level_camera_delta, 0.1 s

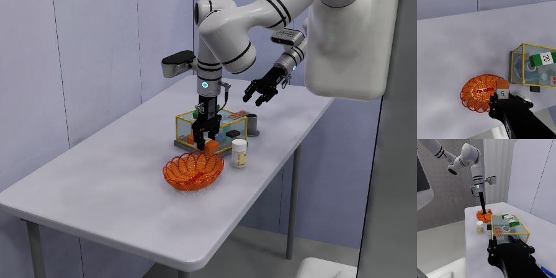R 130 466 1390, -62 46 -63, -71 0 70, 41. L -3 502 1165, -3 99 14, 63 -9 77, 36. Camera 592, 0 39 92, 100 -1 0

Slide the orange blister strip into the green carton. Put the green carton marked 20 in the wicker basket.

R497496498498501501501 L494532483483483495494
